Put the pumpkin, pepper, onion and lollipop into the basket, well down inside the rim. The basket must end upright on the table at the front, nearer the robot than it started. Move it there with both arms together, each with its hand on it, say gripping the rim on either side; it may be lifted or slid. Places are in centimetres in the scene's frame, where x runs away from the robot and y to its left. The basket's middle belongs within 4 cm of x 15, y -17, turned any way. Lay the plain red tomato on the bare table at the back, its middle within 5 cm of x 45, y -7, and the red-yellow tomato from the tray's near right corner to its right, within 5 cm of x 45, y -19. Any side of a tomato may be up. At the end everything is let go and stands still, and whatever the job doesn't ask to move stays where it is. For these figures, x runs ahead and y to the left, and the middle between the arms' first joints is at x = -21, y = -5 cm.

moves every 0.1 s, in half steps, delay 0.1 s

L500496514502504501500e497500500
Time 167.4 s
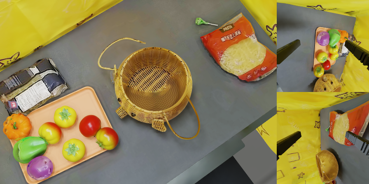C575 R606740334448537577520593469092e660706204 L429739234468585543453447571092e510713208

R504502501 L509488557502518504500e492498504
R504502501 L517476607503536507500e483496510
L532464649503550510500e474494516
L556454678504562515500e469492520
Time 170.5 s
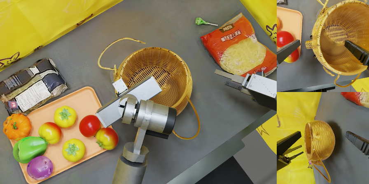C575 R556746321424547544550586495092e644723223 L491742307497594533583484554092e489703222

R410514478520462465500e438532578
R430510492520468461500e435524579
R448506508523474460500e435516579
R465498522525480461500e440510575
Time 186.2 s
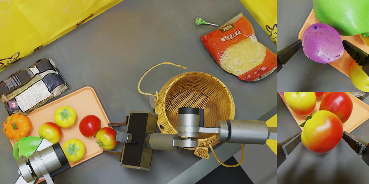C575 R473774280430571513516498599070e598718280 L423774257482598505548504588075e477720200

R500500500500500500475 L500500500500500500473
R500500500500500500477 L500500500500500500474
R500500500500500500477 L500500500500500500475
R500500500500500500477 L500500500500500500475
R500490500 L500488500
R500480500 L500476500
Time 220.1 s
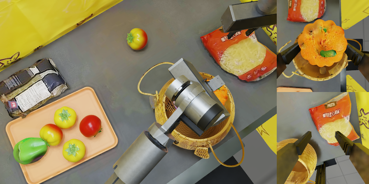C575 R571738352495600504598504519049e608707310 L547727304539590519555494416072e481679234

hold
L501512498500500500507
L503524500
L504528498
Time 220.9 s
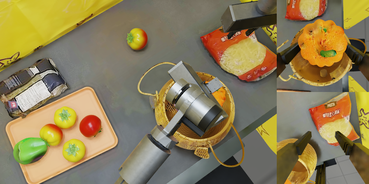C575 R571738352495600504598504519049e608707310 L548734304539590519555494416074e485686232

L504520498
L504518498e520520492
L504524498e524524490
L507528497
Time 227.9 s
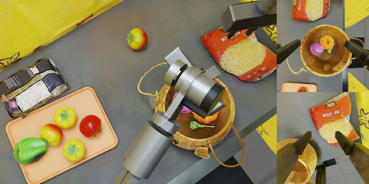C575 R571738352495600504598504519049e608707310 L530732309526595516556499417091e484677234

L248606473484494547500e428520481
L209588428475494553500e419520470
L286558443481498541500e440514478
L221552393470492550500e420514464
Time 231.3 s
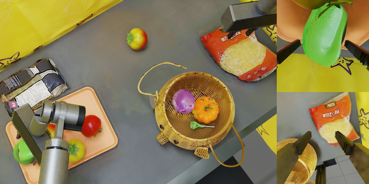C575 R571738352495600504598504519049e608707310 L412773269460589478557505418086e456690220

L502500501500500500464
L500500500500500500473
L500500500500500500474
L500500500500500500474
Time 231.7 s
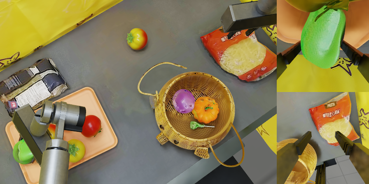C575 R571738352495600504598504519049e608707310 L412773269460589478557505418071e455690219

L500500500500500500474
L500490500
L500478500
L500474500
L499472502
L499472502
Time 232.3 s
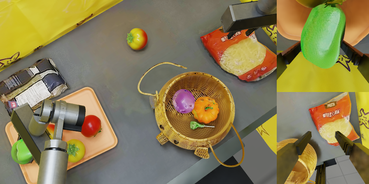C575 R571738352495600504598504519049e608707310 L412769269460589477557505418071e454690219

L499472502
L499474502
L499474502
L500472500
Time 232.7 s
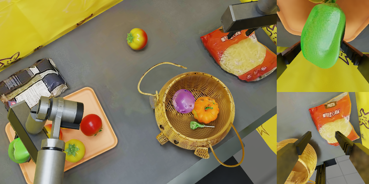C575 R571738352495600504598504519049e608707310 L412763270460589477557505418071e453689219

L499472502
L499474502
L499472502
L499472502
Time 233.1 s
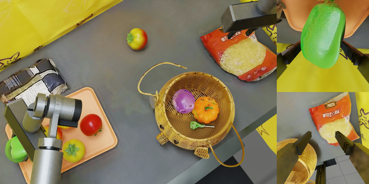C575 R571738352495600504598504519049e608707310 L412757270460589477557505418071e451687219

L500472500
L500472500
L499474502
L499486502
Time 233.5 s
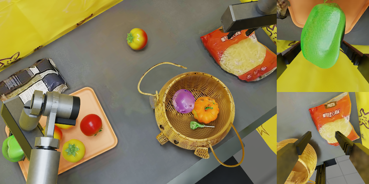C575 R571738352495600504598504519049e608707310 L412751270460589477557505418071e450685219

L500496500
hold
hold
hold
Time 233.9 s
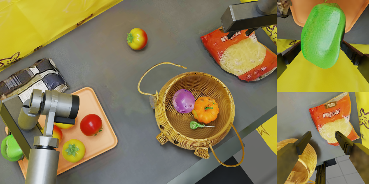C575 R571738352495600504598504519049e608707310 L412750270460589478557505418071e451684219

L515500510501498498490e507496507
L556500535509496491490e519492518
L613498565517494483490e533488526
L667492583523492474490e546482535
L713478593525490468490e559476541
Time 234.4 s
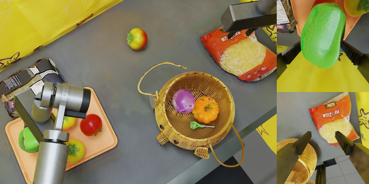C575 R571738352495600504598504519049e608707310 L428750279469594483561506421071e455682223

L744464588521488463490e571470545
L761448573519488459490e578466542
L767434551514490459490e577466537
L760426523506492460490e577464532
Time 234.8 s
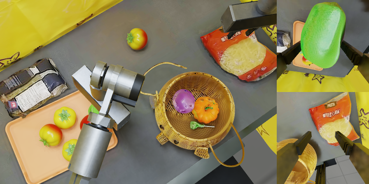C575 R571738352495600504598504519049e608707310 L480742296497600496570499429071e470676232

L732424499500494466490e572464526
L696430486498496472490e561470518
L646446480498498479490e546478511
L584468485498500489490e527488507
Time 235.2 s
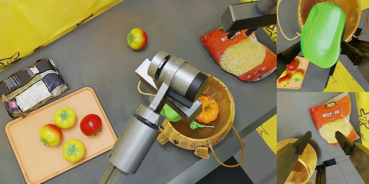C575 R571738352495600504598504519049e608707310 L529725295522597497571481432071e484670237

L531486495e512494504
L506496499
hold
hold
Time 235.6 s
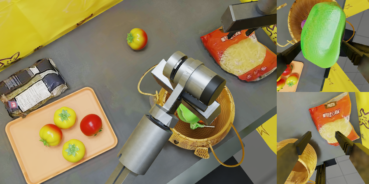C575 R571738352495600504598504519049e608707310 L533724294524597497570480432071e486669237

hold
L501512498500500500507
L502522497
L503526495
L503526495498498499507
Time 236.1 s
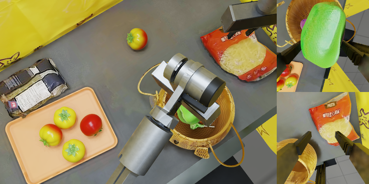C575 R571738352495600504598504519049e608707310 L533726294524597496570480432072e486670237

L503526495
L502526497e510530492
L502526497e510532492
L506528495
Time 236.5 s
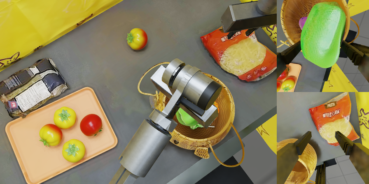C575 R571738352495600504598504519049e608707310 L533732293524597496572480433072e487675236

L505526496
L503526495
L503526495
L503526495
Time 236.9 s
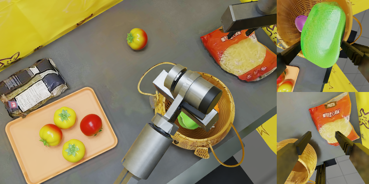C575 R571738352495600504598504519049e608707310 L535738292524597496571479433072e488679234

L503526495
L502526497
L502526497e510526490
L503526495e512528489
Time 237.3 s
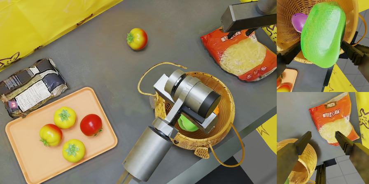C575 R571738352495600504598504519049e608707310 L535744292524597496572480433072e488683233

L506528495
L505528496
L503526495
L503526495
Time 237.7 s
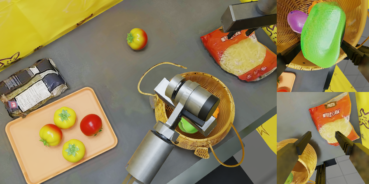C575 R571738352495600504598504519049e608707310 L536748291524597496571479433072e489687232

L503526495
L503526495
L502526497e512524489
L503526495e514524488
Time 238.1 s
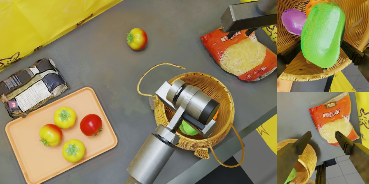C575 R571738352495600504598504519049e608707310 L536754290524597497571480433072e490690230

L506526495
L503526495
L502516497501500498515
L501504498501500498515
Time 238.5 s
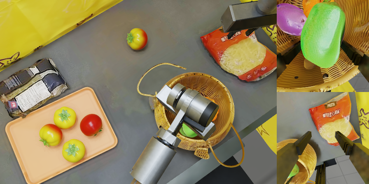C575 R571738352495600504598504519049e608707310 L538758289525597496571479433075e492693229

L498502499500500500508
hold
hold
hold
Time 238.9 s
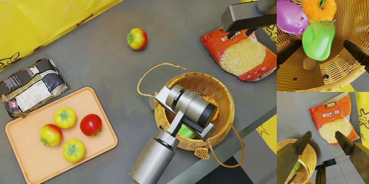C575 R571738352495600504598504519049e608707310 L537759289525597496571479433087e491694228

L500488500
L500476500
L500472500
L500472500
L498474499e509498501
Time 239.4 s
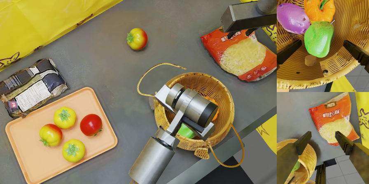C575 R571738352495600504598504519049e608707310 L537754289524597497571480433087e491692229

L497472500e509496501
L500472500
L501474498
L500472500500500500505
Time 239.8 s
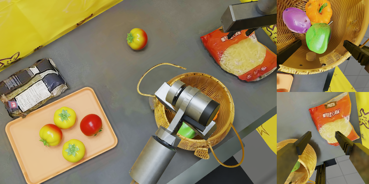C575 R571738352495600504598504519049e608707310 L536749289524597497571480433087e492691230

L500472500500500500505
L499472502
L499472502
L500484500
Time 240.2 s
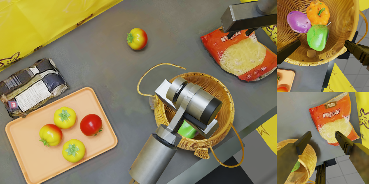C575 R571738352495600504598504519049e608707310 L536744289524597497571480433091e492689231

L500496500
hold
hold
L504496508505500496500e498510496
L511490530515496486500e496528485
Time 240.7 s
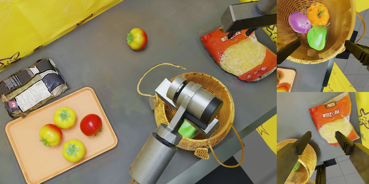C575 R571738352495600504598504519049e608707310 L537742289525597497571480433091e492689230

L511480554527490475500e497548473
L494468574539482469500e496564461
L466460584543472469500e497572452
L432460577543466474500e502568448
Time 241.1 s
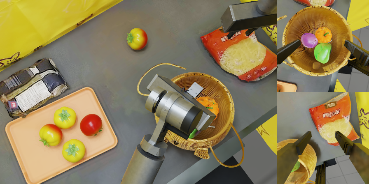C575 R571738352495600504598504519049e608707310 L537735302541588522574482435091e492699225

L409464563538466480500e504562449
L407476542529468486500e504546456
L433488522517480493500e503530471
L474496506506492499500e502510490
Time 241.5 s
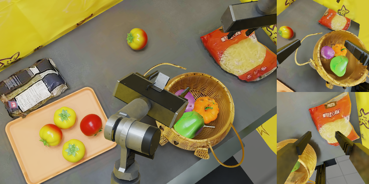C575 R571738352495600504598504519049e608707310 L520728314543573553585486450091e492710216

L497498500
L500500500
hold
hold
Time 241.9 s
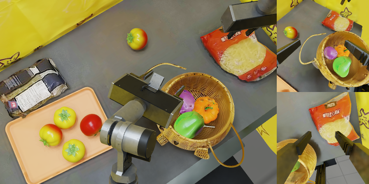C575 R571738352495600504598504519049e608707310 L518728315542572555586487451091e494713212

L481508499502494497500e506512487
L426534490506474492500e523538457
L354576464506450492500e543564421
L298620415500434497500e560570393
L281644359489430505500e567560383
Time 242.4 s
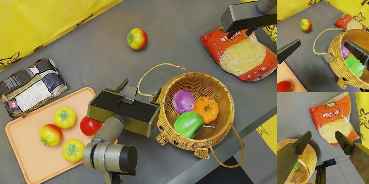C575 R571738352495600504598504519049e608707310 L490742307525568569597484481091e500721201

L308636331482438512500e562542394
L379590369485460511500e542522429
L455536442492484504500e518508471
L494508488
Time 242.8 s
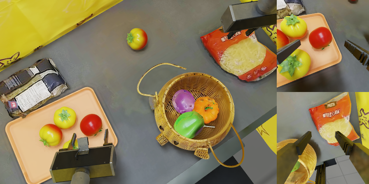C575 R571738352495600504598504519049e608707310 L462762281498576565599491513091e509728185

hold
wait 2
L500508507502498501495
L498518513503498500495
L499522516501498498500
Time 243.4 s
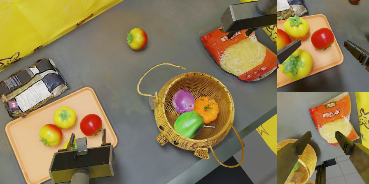C575 R571738352495600504598504519049e608707310 L461762283497575566599491514088e510728185

L499522516500496500500
L499522516
L500522517e486504495
L500520517e482506495
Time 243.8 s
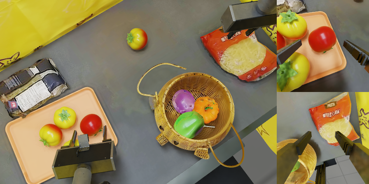C575 R571738352495600504598504519049e608707310 L461767286496575566598491516087e509728185

L499520516
L497522518
L497520518
L499510509
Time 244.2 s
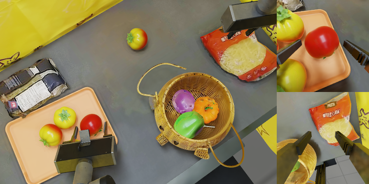C575 R571738352495600504598504519049e608707310 L461771290497575566598491515087e507728185

L500510510
L499516512
L498514510
L499506504500498500460
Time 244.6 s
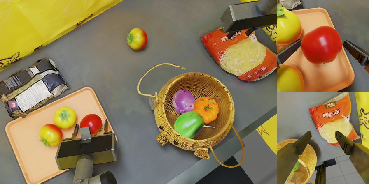C575 R571738352495600504598504519049e608707310 L461774292497575566598491515087e507728185

L500500503500498500460
L500500500500500500462
L500500500500500500472
L500500500500500500473
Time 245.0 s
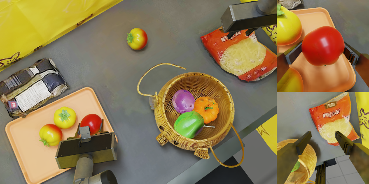C575 R571738352495600504598504519049e608707310 L461774292496575566598491516066e506728186

L500500500500500500474
L500500500500500500474
L500490500
L500482500
L500478503
L500478503e492502501
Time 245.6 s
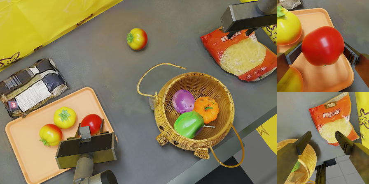C575 R571738352495600504598504519049e608707310 L461772292496575566598491516065e506728186

L500478503e490502500
L500478500
L500478500
L500478500
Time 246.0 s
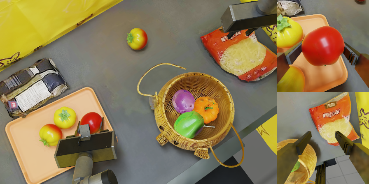C575 R571738352495600504598504519049e608707310 L462768293496575566598491516065e505728187

L499486502
L499496502
hold
hold
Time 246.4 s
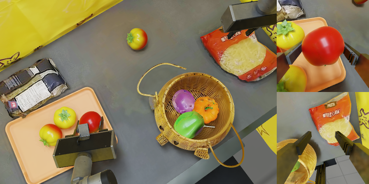C575 R571738352495600504598504519049e608707310 L461766293496575566598491516065e505727188

hold
L503498507e496500502
L510496524501502498490e490498510
L520494548504504498490e485492521
L528492571507506497490e478488531
L538490585507508497490e471484541
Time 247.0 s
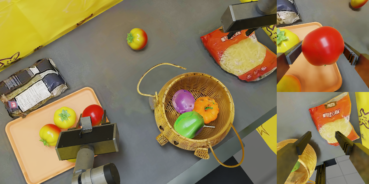C575 R571738352495600504598504519049e608707310 L464765300498574567598489514065e503726191

L542488593504508498490e465478546
L544490597504508498490e460472553
L544490597504506498490e459468555
L540494589503506500490e461464556
